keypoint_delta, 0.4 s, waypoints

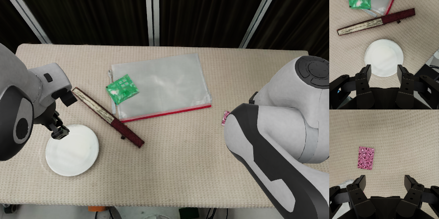R 248 674 200, 0 100 1, -16 1 -99, 70. L -263 615 190, 0 100 1, 59 1 -81, 48. Camera 860, 2 94 35, 100 -2 0

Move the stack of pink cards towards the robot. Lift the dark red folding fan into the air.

R515618567514500499485498497 L505553546527500524473501470
